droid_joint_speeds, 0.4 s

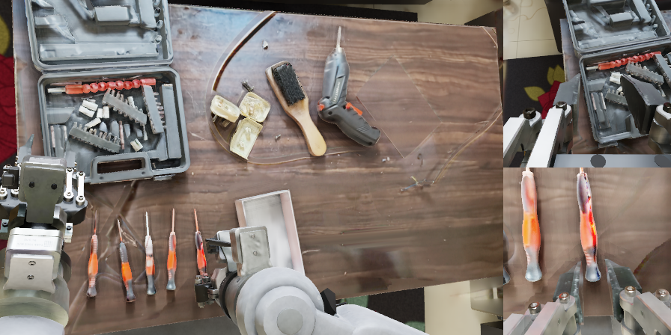R joints -54 65 -35 99 100 -31 77, 185 -40 20, -1 0 -100, 12 -99 0, 22. L joints 92 -77 -23 -118 -10 35 -6, 380 196 169, 73 -8 -68, -10 -99 0, 37. Camera 306 200 867, 6 -35 -93, -2 -94 35

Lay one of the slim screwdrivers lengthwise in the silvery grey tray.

[0.18, -0.06, -0.23, -0.04, 0.11, 0.17, -0.07, 0.76, 0.10, 0.03, 0.23, -0.04, -0.14, 0.10, -0.36, 0.77]
